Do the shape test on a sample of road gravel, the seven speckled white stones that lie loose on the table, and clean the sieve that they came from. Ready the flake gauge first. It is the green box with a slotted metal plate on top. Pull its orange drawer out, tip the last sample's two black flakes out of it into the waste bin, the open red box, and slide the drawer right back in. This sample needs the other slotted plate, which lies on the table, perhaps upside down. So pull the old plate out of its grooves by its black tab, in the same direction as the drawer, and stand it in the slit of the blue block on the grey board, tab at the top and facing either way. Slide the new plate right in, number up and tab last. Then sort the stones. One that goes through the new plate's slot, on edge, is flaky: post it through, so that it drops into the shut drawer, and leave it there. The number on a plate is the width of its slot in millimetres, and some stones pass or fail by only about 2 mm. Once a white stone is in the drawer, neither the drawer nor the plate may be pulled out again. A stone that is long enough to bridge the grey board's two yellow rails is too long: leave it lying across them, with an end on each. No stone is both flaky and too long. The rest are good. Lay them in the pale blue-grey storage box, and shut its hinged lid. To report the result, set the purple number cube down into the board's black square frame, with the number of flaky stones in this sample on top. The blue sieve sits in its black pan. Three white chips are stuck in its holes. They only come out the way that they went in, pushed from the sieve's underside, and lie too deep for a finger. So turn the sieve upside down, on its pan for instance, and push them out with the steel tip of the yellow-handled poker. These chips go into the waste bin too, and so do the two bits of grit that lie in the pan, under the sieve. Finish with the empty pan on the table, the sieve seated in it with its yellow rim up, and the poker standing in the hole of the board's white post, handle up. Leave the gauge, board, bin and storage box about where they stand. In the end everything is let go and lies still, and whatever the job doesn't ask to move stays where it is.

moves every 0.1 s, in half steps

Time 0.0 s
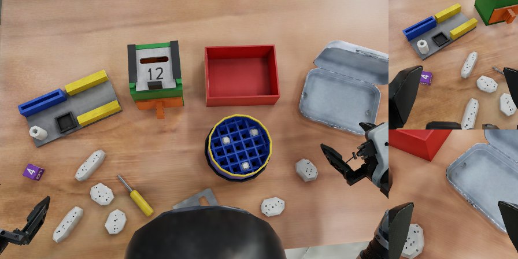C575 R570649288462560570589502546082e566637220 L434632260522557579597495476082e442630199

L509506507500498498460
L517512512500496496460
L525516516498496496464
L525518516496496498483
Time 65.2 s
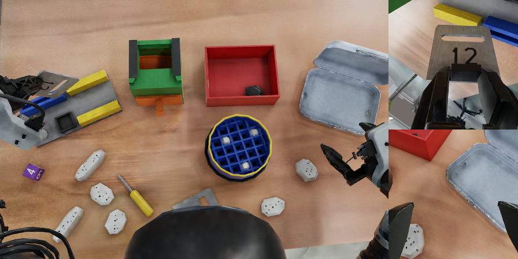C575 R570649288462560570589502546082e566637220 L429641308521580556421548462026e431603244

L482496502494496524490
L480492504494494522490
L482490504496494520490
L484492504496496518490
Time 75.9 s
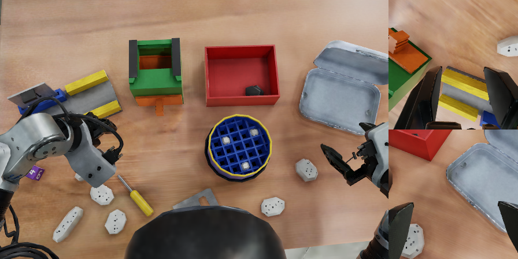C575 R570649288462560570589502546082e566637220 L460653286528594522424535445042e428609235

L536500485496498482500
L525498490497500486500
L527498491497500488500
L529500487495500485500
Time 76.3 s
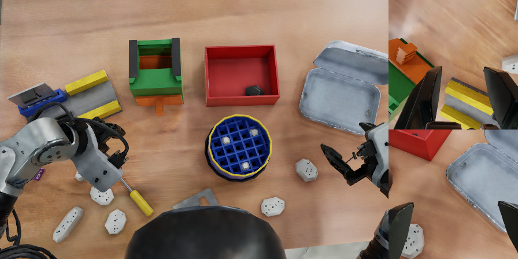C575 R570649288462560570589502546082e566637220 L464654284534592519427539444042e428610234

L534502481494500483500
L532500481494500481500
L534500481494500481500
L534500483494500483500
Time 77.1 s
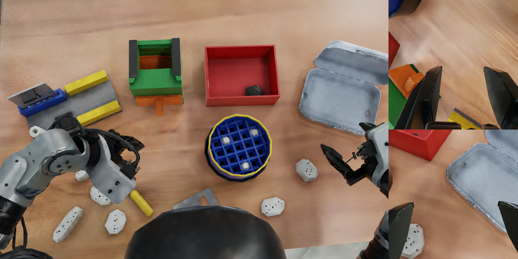C575 R570649288462560570589502546081e566637220 L474655278550586511435546439042e428613232

L532500477488502481500
L529500475488502483500
L531498473486502481500
L531498471484502480500
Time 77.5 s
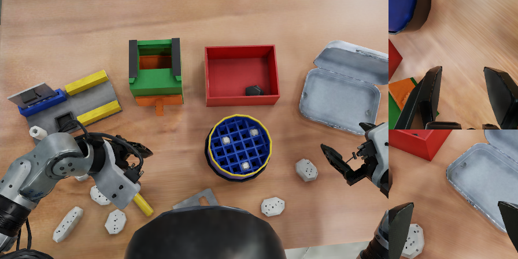C575 R570649288462560570589502546081e566637220 L478655274558582505439547436042e429614232

L531498471484502480500
L524498476487502485500
L524498476485502485500
L525496472484502482500
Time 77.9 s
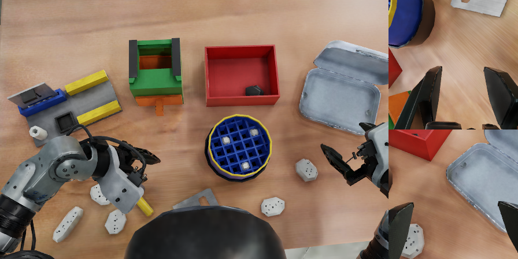C575 R570649288462560570589502546081e566637220 L482655270564577498443547433042e429616231

L527496468480500482500
L523498470480500482500
L525496470478498482500e505518492
L523496468475496484500
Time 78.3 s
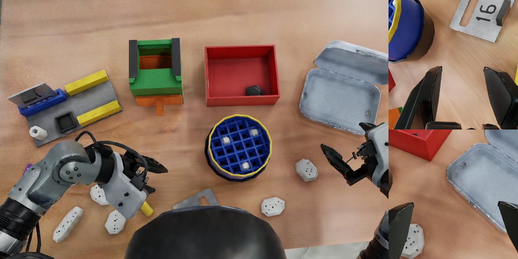C575 R570649288462560570589502546081e566637220 L486656265571570490447543427042e429617230

L523492470473494483500
L516492479483496488500
L516494475479494488500
L517494469475490486500
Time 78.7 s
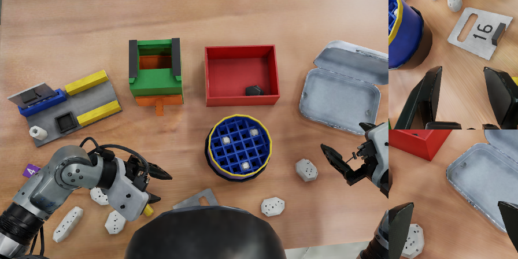C575 R570649288462560570589502546081e566637220 L489655261576564485453537420042e430619229

L519494470473488485500
L517494469473482485500
L517494469471476487500
L512494477479480490500
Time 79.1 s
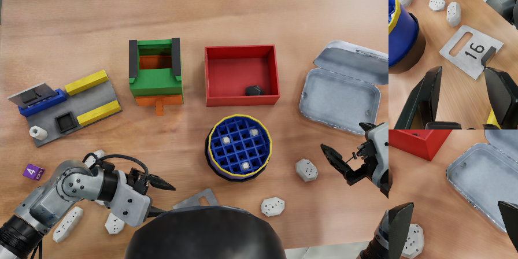C575 R570649288462560570589502546081e566637220 L491655256581556484465526410042e429618225

L514494483481476490500
L514496481481470490500
L512500475477462490500
L512500479481462490500e496488455
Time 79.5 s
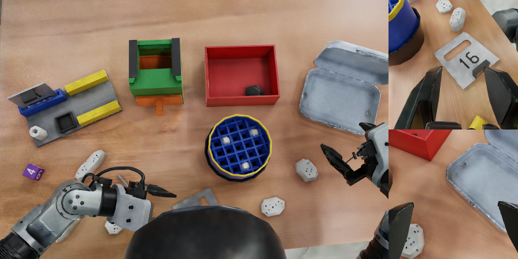C575 R570649288462560570589502546081e566637220 L492656252586551493484515403042e428615220

L511496487489474491500e499496468
L509498493493474491500
L507500491493474493500
L505504486489474493500
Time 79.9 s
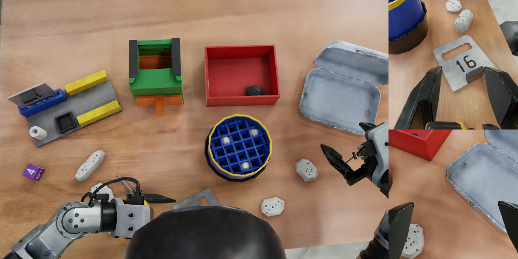C575 R570649288462560570589502546081e566637220 L493657250587548505501509400042e428614214

L505502490493474491500
L505504490493474491500
L505502488495476491500
L507500491497482494500
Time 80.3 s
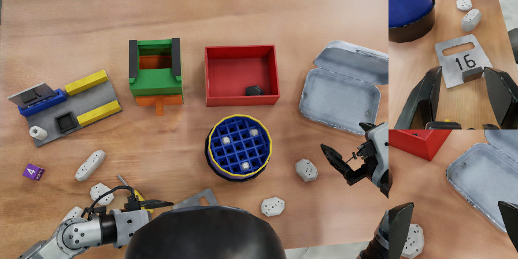C575 R570649288462560570589502546081e566637220 L493659249587546517517505402042e428612210

L505500490497482494500
L507500491497484494500
L505502488497484494500
L507500491497486494500
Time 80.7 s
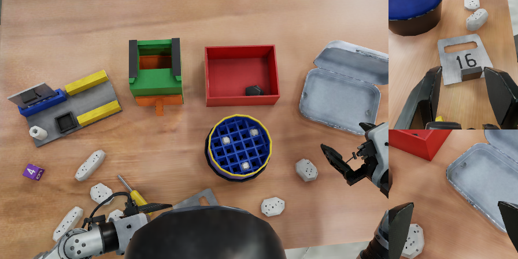C575 R570649288462560570589502546081e566637220 L493660248585545525527503404042e429612207

L507500489497486492500
L507502489497488494500e510506475
L507500489497492494500
L503502490496492496500
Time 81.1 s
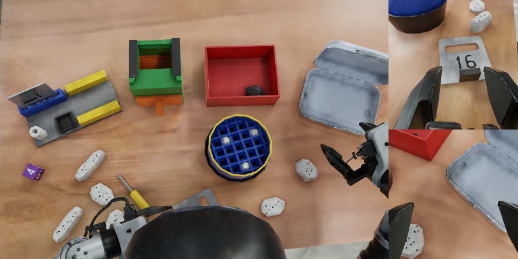C575 R570649288462560570589502546081e566637220 L493660248585544531534502406042e430613204

L503502488496490496500
L503504486494488495500
L505502488495486493500
L505502486495486493500
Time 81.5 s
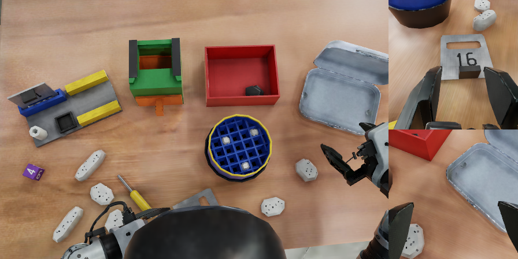C575 R570649288462560570589502546081e566637220 L493661247582543537541500409042e431613201

L506504484495486493500
L505502486494490495500
L507500489496494496500
L507498489
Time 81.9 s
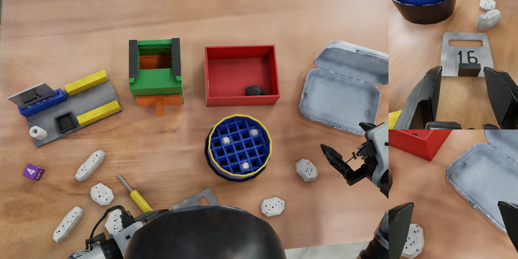C575 R570649288462560570589502546081e566637220 L492662247580543541546499411042e432613200

L507498489
L507498489
L507498489
L507498491
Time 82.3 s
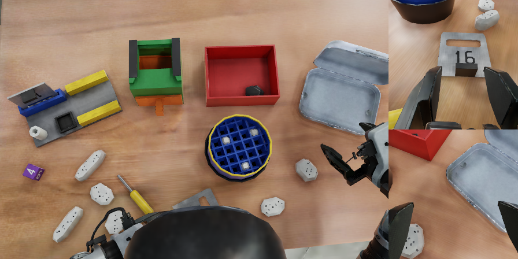C575 R570649288462560570589502546081e566637220 L493662246581543541546497411042e432613199

L505498494
L502496498
hold
hold
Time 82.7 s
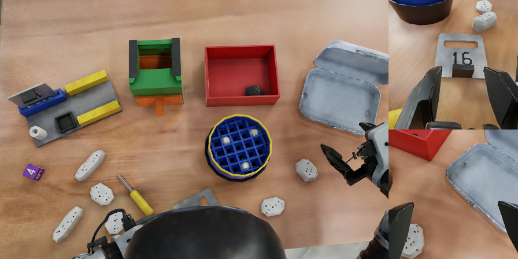C575 R570649288462560570589502546081e566637220 L493662246581542541546497411042e432614199

hold
hold
L504508502
L512518505
L516526506
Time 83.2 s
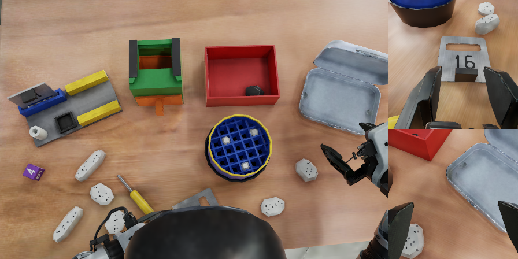C575 R570649288462560570589502546081e566637220 L494662247581541542547498412042e433616199

L514532501494502501500
L512528497494502501500
L510526499
L510524499
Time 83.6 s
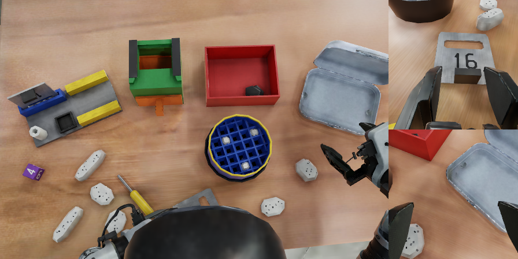C575 R570649288462560570589502546081e566637220 L497666248581541541546496411042e435620199

L510520499
L506514497498502502460
L502508496498502502460
L500506498498500502472
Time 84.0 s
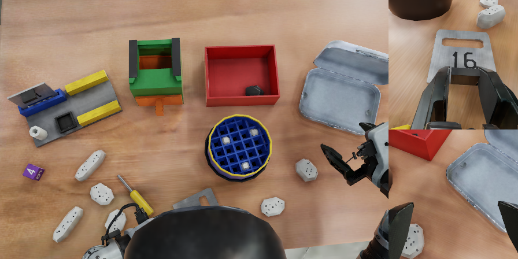C575 R570649288462560570589502546081e566637220 L498668248582541540546496411026e436622200

L500506498498500502475
L500506498498500502475
L500506498498500502475
L500494498
L500482498
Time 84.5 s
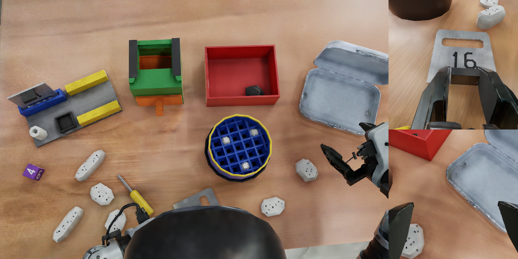C575 R570649288462560570589502546081e566637220 L498667248581542540546496411026e435621200

L500464498
L500448502
L503456506
L503474508505500494490
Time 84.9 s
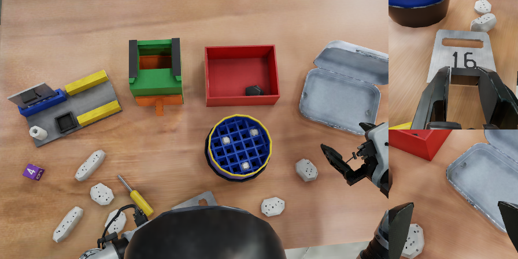C575 R570649288462560570589502546081e566637220 L498662247581544539545496411026e433617200

L503488508
L501490506
L502490504
L502490504
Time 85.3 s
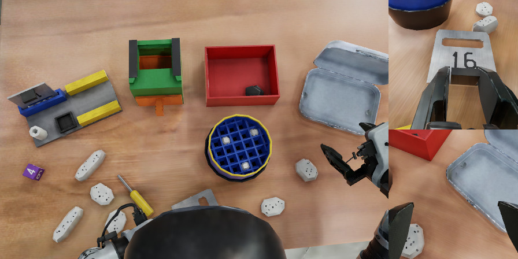C575 R570649288462560570589502546081e566637220 L497662247581543540545496411026e433617200

L502492502
L502496502
hold
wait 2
L495484512501492494490
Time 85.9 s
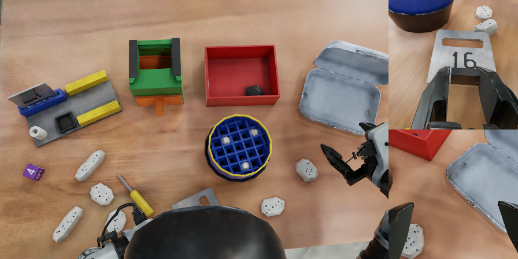C575 R570649288462560570589502546081e566637220 L498661248582542540546496411026e433617200

L490470521503486486490
L484448537506478476490
L479436548509474473490
L477436556509468473490
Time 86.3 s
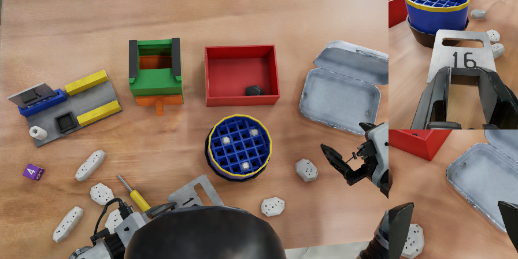C575 R570649288462560570589502546081e566637220 L495653253581530551555491417026e433615198

L476436558509464473490
L478444560504462476490
L480452560502460478490
L485466551500466484490
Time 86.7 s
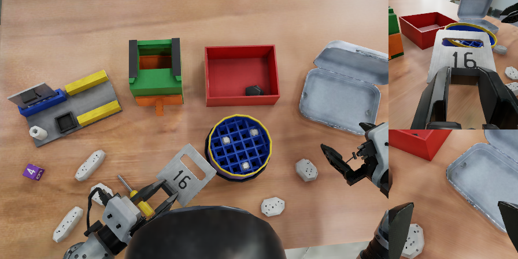C575 R570649288462560570589502546081e566637220 L492643264570517569571484431026e434616197

L490480539497472490490
L493488531497478494490
L493490529497478494490
L495492530497478494490
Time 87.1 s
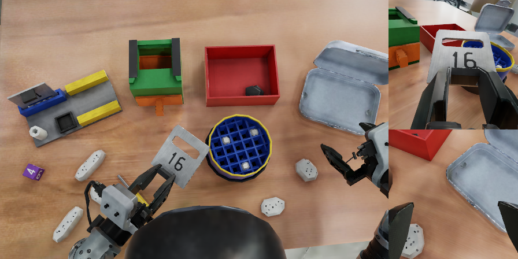C575 R570649288462560570589502546081e566637220 L490640270560514579580480443026e436620197

L495494532496478496490
L497496532494480495490
L497498530494480495490
L497500530494480497490
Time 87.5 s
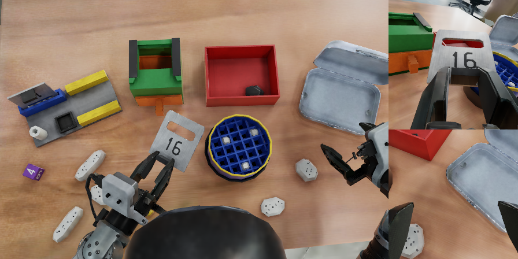C575 R570649288462560570589502546081e566637220 L489638276550513586585476454026e438626200

L495500530494478499490
L497502532494478499490
L497502530494478499490
L497504528494480501490
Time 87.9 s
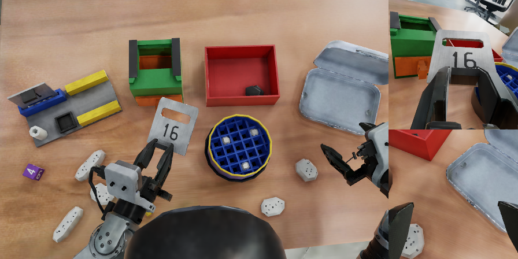C575 R570649288462560570589502546081e566637220 L489637282538514591590473467026e441632203

L496504524492482503490e509522533
L496504524492482503490e507520535
L498504520494484501490
L498506518494484501490
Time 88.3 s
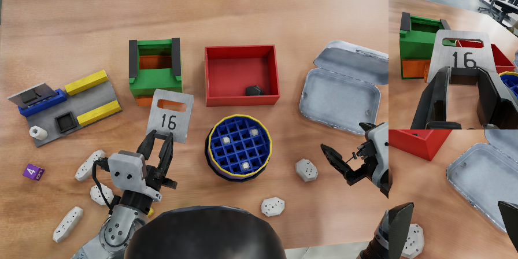C575 R570649288462560570589502546081e566637220 L488637286528518594593472478026e443635209

L497506512496490504490
L495508512493490507490
L493506511491488507490
L495504514491488507490
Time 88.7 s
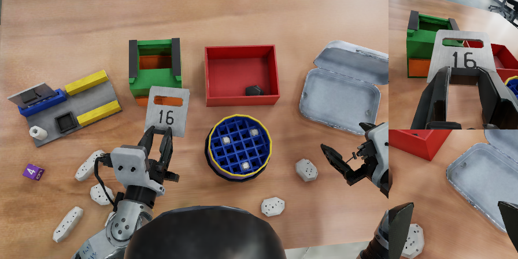C575 R570649288462560570589502546081e566637220 L487638288521522595595473485026e445638212

L495504512491488507490e503508536
L495504512493490509490e501506536
L497504510493492507490
L494508503491490509490
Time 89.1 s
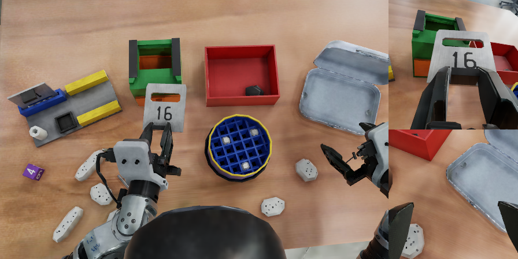C575 R570649288462560570589502546081e566637220 L486638290514527595597476492026e446639217

L492508501491490511490
L492506499491490515490
L494504501491492515490
L494504499491492513490e501500532
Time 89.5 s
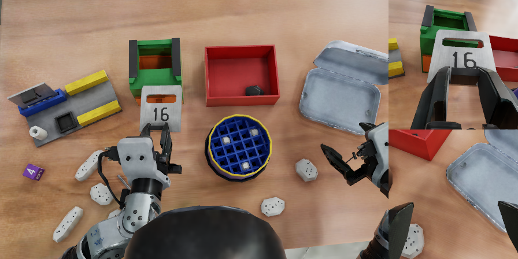C575 R570649288462560570589502546081e566637220 L485639290507533594598482499026e447640221

L494506497491494511490e497498528
L494506495491494511490
L494506497493494511490
L494504497493496511490
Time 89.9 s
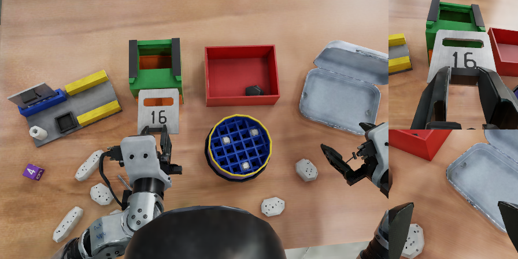C575 R570649288462560570589502546081e566637220 L484641289501539592599488504026e448640225

L494504497493496511490
L494504497493496511490
L494502497495494512490
L496500500497496508490
